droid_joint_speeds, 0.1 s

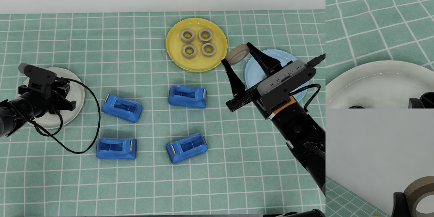R joints 10 61 -28 -35 -31 10, 314 -174 294, 88 47 -2, 45 -84 31, 50. L joints 2 97 -34 53 -25 -37, 370 239 51, 69 -25 -68, -34 -94 1, 25. Camera -1 0 858, 35 -3 -93, -3 -100 3

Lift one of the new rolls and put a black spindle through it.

[0.00, 0.00, 0.00, 0.00, 0.00, 0.00, 0.56, 0.03, 0.03, 0.00, 0.03, -0.05, 0.05, 0.80]
